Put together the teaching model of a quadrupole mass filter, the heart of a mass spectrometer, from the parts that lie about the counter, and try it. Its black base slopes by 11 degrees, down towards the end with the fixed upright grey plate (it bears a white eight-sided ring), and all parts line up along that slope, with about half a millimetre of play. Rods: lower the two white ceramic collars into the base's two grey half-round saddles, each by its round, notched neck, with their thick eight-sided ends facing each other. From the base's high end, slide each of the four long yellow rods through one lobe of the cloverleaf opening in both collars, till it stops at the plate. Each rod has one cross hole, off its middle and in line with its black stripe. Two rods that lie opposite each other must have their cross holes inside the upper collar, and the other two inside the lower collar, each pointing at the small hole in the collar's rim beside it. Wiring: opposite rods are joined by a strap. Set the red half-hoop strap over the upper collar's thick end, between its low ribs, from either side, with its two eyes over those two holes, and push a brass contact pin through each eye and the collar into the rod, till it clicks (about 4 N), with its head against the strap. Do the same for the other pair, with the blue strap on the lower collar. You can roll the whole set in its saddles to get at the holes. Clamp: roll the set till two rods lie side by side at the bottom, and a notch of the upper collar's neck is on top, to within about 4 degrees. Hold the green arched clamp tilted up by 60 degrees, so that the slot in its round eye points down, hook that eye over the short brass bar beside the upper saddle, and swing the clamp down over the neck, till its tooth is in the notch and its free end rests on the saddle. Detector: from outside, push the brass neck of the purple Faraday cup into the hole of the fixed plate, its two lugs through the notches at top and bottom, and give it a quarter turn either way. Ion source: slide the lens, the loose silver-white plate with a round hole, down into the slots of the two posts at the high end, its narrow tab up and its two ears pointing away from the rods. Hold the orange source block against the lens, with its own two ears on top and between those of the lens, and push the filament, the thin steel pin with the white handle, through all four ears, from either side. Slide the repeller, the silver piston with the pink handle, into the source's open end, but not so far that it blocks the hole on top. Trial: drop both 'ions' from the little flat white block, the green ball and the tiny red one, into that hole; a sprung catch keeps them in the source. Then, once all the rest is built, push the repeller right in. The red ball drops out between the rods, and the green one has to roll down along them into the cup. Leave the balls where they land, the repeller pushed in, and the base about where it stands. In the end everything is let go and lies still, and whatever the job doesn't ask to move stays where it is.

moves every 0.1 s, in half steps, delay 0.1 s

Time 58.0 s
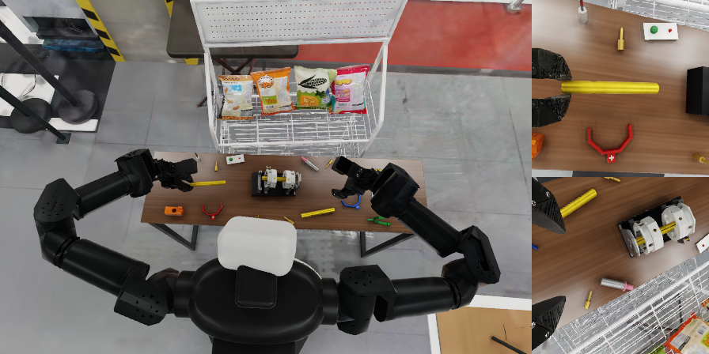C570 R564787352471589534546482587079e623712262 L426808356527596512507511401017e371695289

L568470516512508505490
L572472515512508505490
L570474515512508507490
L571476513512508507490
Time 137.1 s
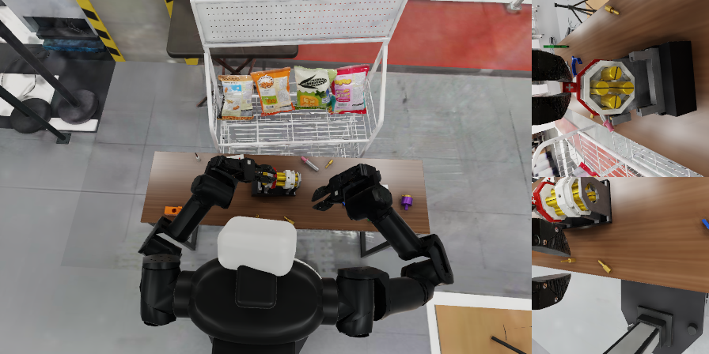C570 R541787328448585488504488401022e610744263 L508792358575565510502482598013e416767282

L496506501
L496506501
L498506500
L498506500
L498506500
L498506500
L498506500
L498504500
L498502500500500500514
L498500500500500500509
L498500500500500500507
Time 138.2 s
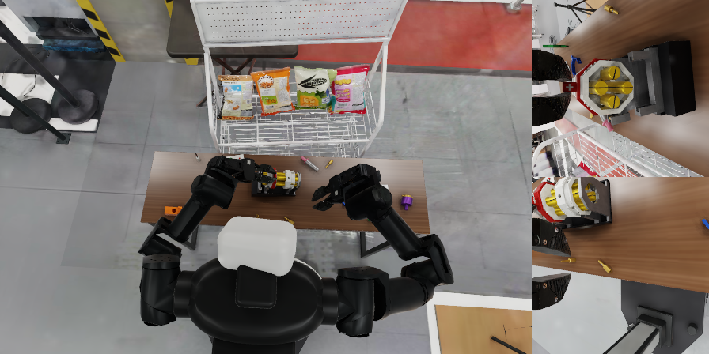C570 R541787328448585488504488401022e610744263 L508793358575565510502482598017e416767282

hold
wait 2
R523500492511500493500 L476482496
R546500484521500484500 L455462493
R537500484517498487500 L462466497
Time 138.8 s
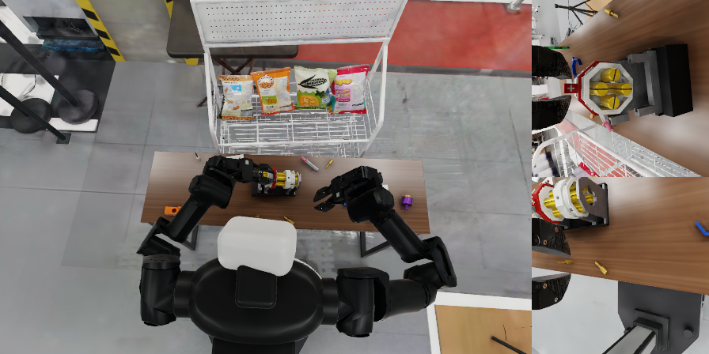C570 R544787328451587492503493400022e612742260 L505791357575565510502483598021e415766282

R535500483519496487500e513492445 L475474473502506510500
R549500481526496481500e514486426 L479474443501514518500
R531498482517496487500 L490476461503512512500
R527500485515496488500 L515500463503512514509
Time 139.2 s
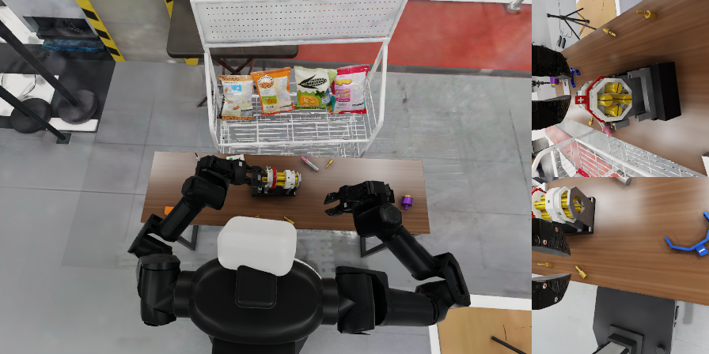C570 R553787325461592505505507400022e616738248 L499785351571570507508483598021e409764283

R536500487523494484500 L530522449502516522509
R533500483519494487500 L537516449502518518507
R534500481519492485500 L536518456503518520500e499466552
R541500483524488481500 L539528451503520526500e507456568
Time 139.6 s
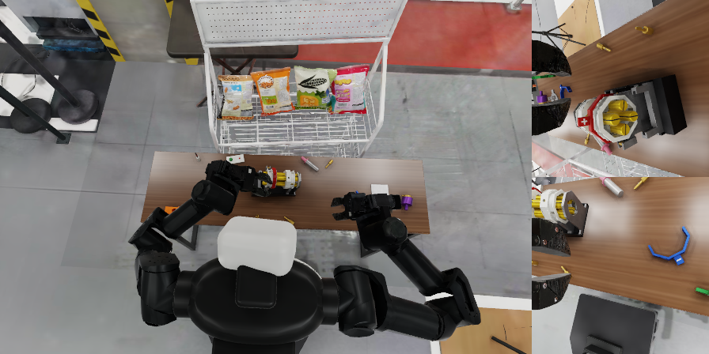C570 R560787323470594517510521403022e617735237 L504789343562579501519484597029e410761288

R527500485515492488500 L528518464503518520500
R531502484515492488500e494480442 L529520466503518520500
R540498486522484482500e487476425 L533532461503518526500
R529502482513488486500 L533522467502516518500e528462553
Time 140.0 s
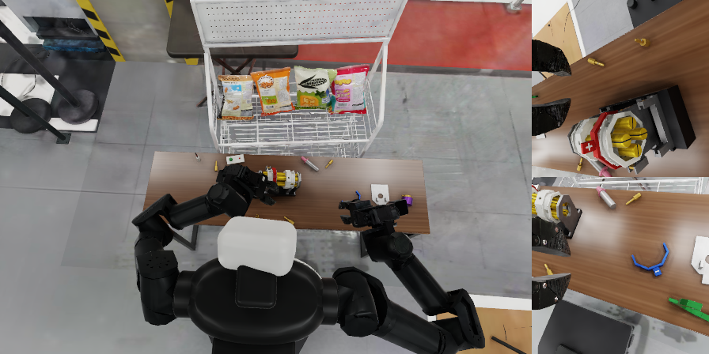C570 R567787321479593529521533408022e616733224 L509794335548588496532487594029e413754299

R531500486511488487500 L531524469502516518500e532458554
R540498486518482483500 L529532470504518524500
R534502487514488488500 L529526470502516518500
R536504487510490489500e488478460 L528532472502516518500
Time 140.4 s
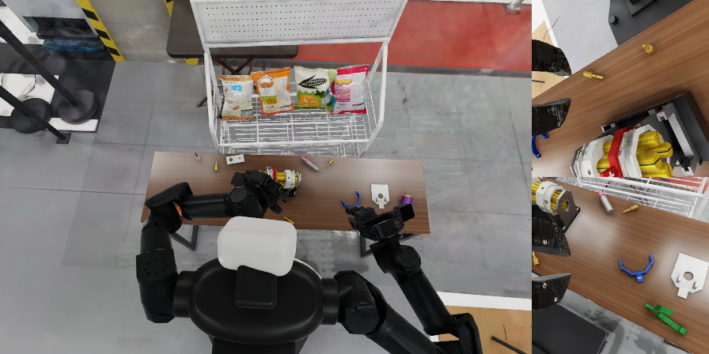C570 R573787318484592537535540415022e611730212 L516800328535593492544491589029e422748308

R542500487513482484500e485476458 L531544469502516522500e566472533
R544504485509484485500 L532540465501516520500e565472529
R544504487507484488500 L524544480504514516500
R548502486507478488500 L522560482502512514500
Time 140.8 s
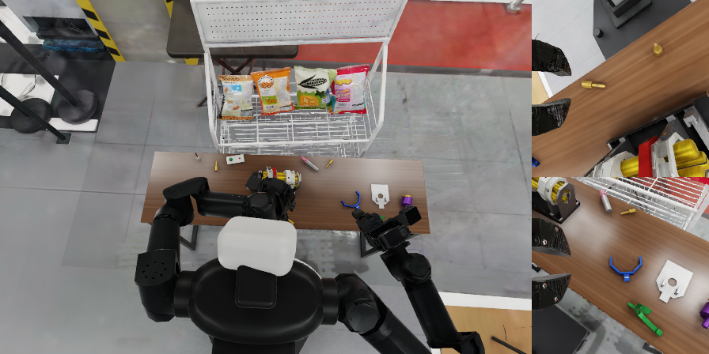C570 R579787315487590543549543424022e608727204 L521807323522597490554496584029e433744313

R546502486505482488500 L516556482499508513500
R554502484503478487500 L509528487500504506500
R559502479500470485500 L503506495
R575502477495468487500
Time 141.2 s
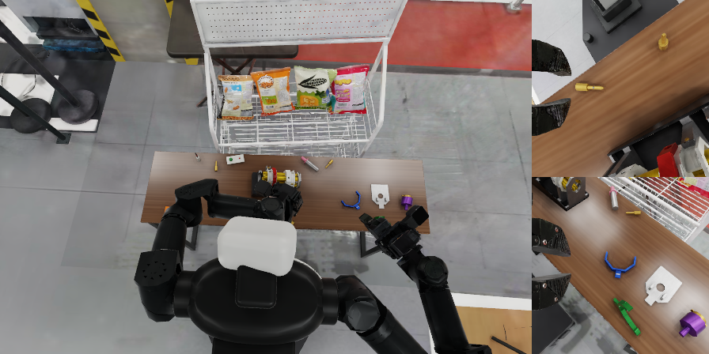C570 R587787312487589544565541436022e608723202 L524815320515598490558500582029e439745312

R577500476491468490500
R580500475485470491500
R580500474482472494500
R554500486487484497500
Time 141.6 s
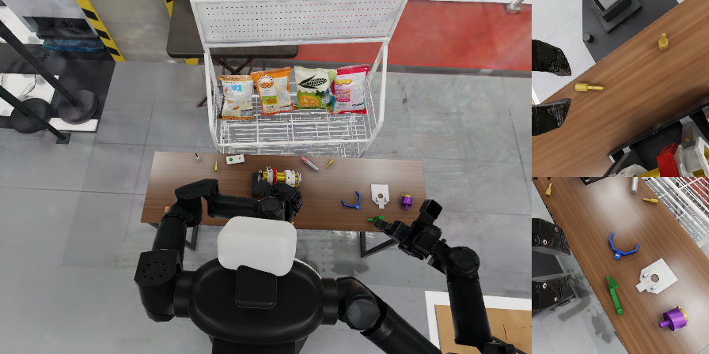C570 R600787307483593533582532452022e614716209 L524815320515598490558500582029e439745312

R554500486485490498500
R554502478479486499500
R562500482481490499500
R536500489490496501500
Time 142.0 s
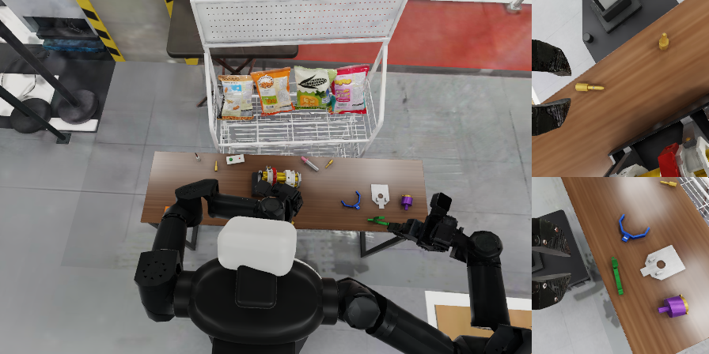C570 R611787303481596519587525458022e620711219 L524815320515598490558500582029e439745312

R529500491492498500500
R528500489490498501500
R531500490490500501500
R527502491492500502500
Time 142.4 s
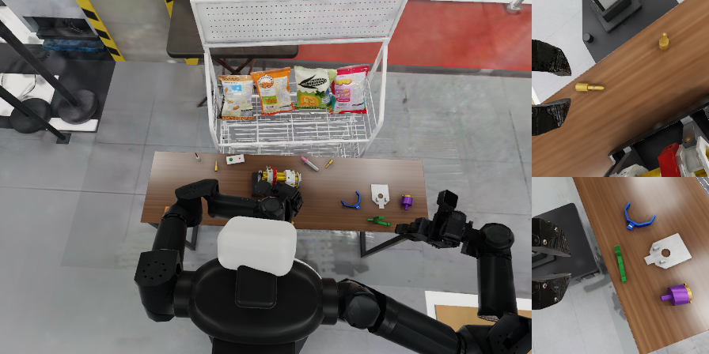C570 R616787301480597512588523459022e623708225 L524815320515598490558500582029e439745312

R521500493494500501500
R519500495494500500500e504484517
R517500494494498500500e504482517
R517500494
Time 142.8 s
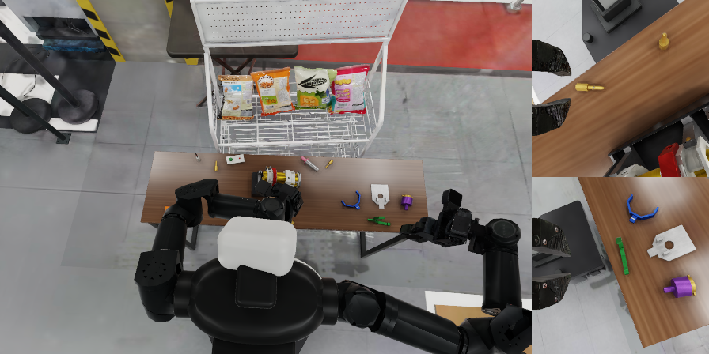C570 R620787300479598507589522459022e624706228 L524815320515598490558500582029e439745312

R517500494496500499500
R514500497
R508500498
R504500499
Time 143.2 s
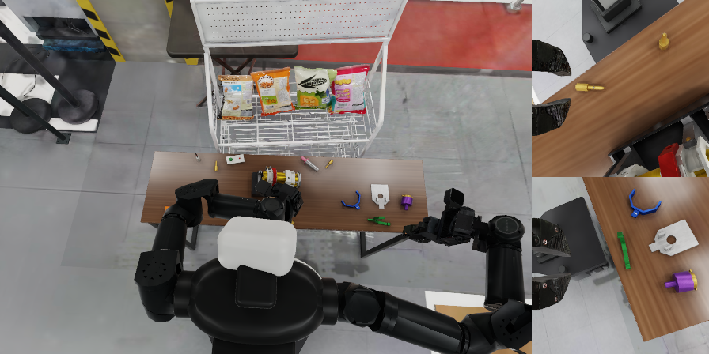C570 R622787299480598504589520459022e624705231 L524815320515598490558500582029e439745312

hold
hold
L503518497
L505532497
L500536494500502502500
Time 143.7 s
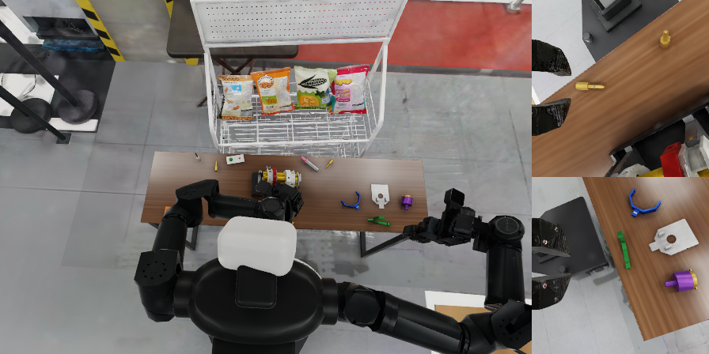C570 R622787299480598504589520459022e624705231 L525817320515598490558499581029e440745312

L501528496
L501524498
L502522500
L500518498
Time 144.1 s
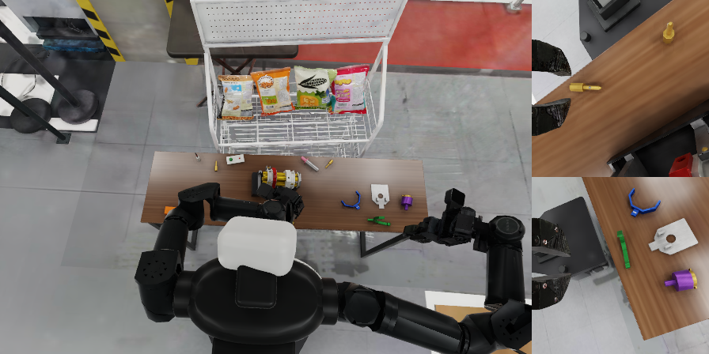C570 R622787299480598505589520459022e624705231 L525822319515598490559499581029e441747310

L501512498
L502512500
L502516500
L500518500
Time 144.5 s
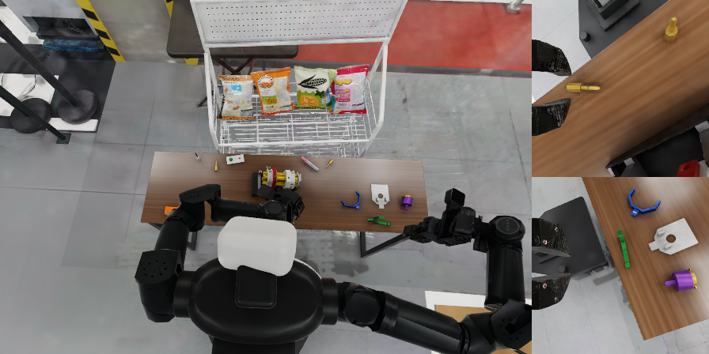C570 R622787299480598505589520459022e624705231 L526824319515598490559499581029e441748309

L500512500
L498506500500498500471
L498502500500498500471
L500502500500500500479
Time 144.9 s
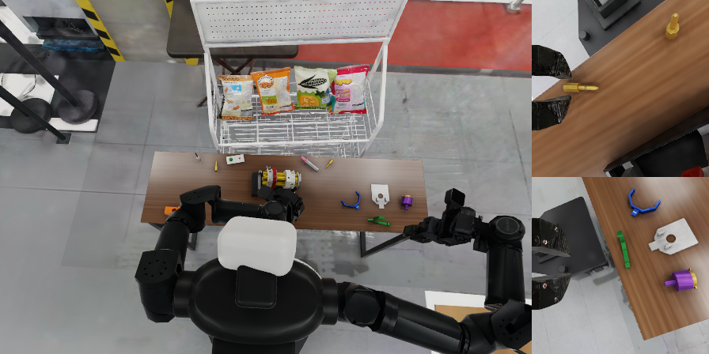C570 R622787299480598505589520459022e624705231 L526826319515598490559499581016e441749309

L500502500500500500490
L500502500500500500490
L498502500500500500490
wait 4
L499476502501506498490
L497452503503512497490
L489446515509524494490
